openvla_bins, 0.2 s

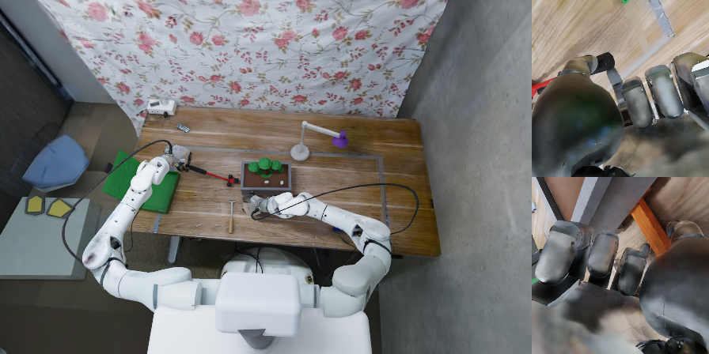R -48 131 1474, 8 12 99, 99 7 -9, 30, tips 30 -138 245, 30 -178 244, 29 -143 144, 51 -139 138, 63 -148 117. L -354 -49 1450, -2 46 89, 0 -89 46, 16, tips -41 155 227, -40 183 227, -14 157 133, 6 159 130, 24 168 117. Camera 1392, -1 -46 -89

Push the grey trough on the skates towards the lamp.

125 131 105 135 130 133 118 127 130 129 127 125 129 128 128 128 128 128 128 128 128 128 128 128 128 128 128 128 0 128 128 128 128 128 128 128 128 128 128 128 128 128 128 128
